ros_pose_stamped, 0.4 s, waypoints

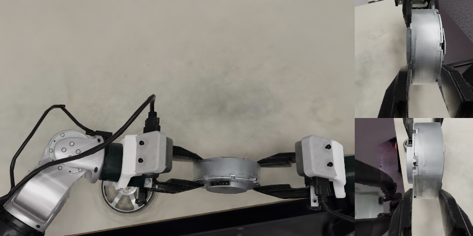R 244 -107 102, 18 91 -38, 98 -15 10, 29. L 257 -16 115, -10 -92 -37, -98 15 -11, 29. Camera 70 30 692, 43 -5 -90, -11 -99 0
right_pose: {position: {x: 0.2441, y: -0.1066, z: 0.1023}, orientation: {x: -0.611, y: -0.563, z: -0.449, w: 0.329}}
right_gripper: {position: 0.0289}
left_pose: {position: {x: 0.2568, y: -0.0164, z: 0.1153}, orientation: {x: 0.514, y: -0.648, z: 0.400, w: 0.395}}
left_gripper: {position: 0.0292}

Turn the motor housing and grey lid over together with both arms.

right_pose: {position: {x: 0.2534, y: -0.1137, z: 0.0963}, orientation: {x: -0.567, y: -0.632, z: -0.502, w: 0.165}}
right_gripper: {position: 0.0000}
left_pose: {position: {x: 0.2585, y: -0.0187, z: 0.1033}, orientation: {x: 0.452, y: -0.713, z: 0.473, w: 0.253}}
left_gripper: {position: 0.0000}
